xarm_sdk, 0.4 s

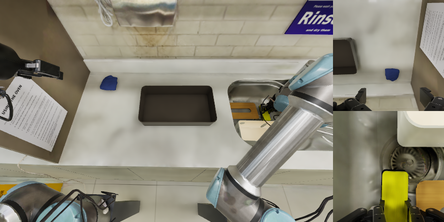R 581 -619 22, 0 0 -100, 0 100 0, 33. L 374 358 590, 47 -1 -88, 2 100 0, 87. Camera 77 -1 932, 48 3 -88, 3 -100 -1
right.set_servo_cartesian([581.3, -619.4, 21.6, -179.8, -0.1, 179.9])
right.set_gripper_position(324)
left.set_servo_cartesian([373.6, 358.2, 589.5, 180.0, 28.1, 179.1])
left.set_gripper_position(844)

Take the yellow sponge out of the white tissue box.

right.set_servo_cartesian([581.7, -619.9, 21.4, -179.8, -0.1, 180.0])
right.set_gripper_position(536)
left.set_gripper_position(850)
